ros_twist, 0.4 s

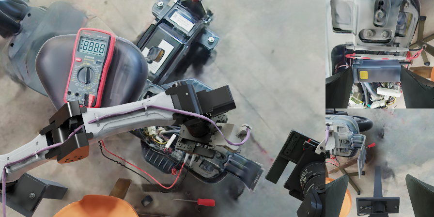R 307 -303 308, 51 -1 -86, 0 -100 1, 86. L 331 -97 35, -11 -42 -90, -98 -8 15, 68. Camera 131 -101 993, 24 13 -96, 46 -89 0

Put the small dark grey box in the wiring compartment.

right_twist: {linear: {x: 0.000, y: 0.000, z: 0.000}, angular: {x: 0.00, y: 0.00, z: 0.00}}
right_gripper: {position: 0.087}
left_twist: {linear: {x: 0.000, y: -0.003, z: -0.028}, angular: {x: 0.01, y: 0.01, z: 0.01}}
left_gripper: {position: 0.027}
